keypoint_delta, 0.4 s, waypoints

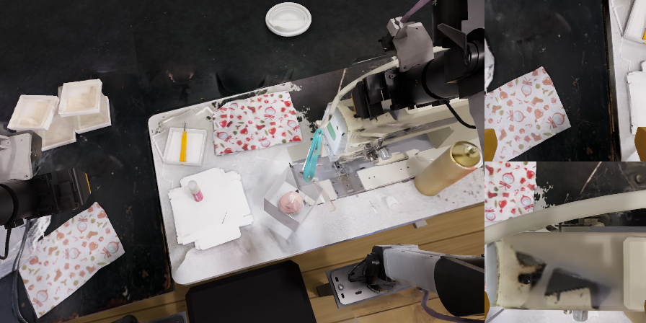R 235 479 342, -12 88 46, 97 0 25, 94. L -357 504 183, -10 88 46, 98 0 20, 85. Camera 780, -5 91 41, 100 5 0

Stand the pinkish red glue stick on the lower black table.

L592616485520485493565487556
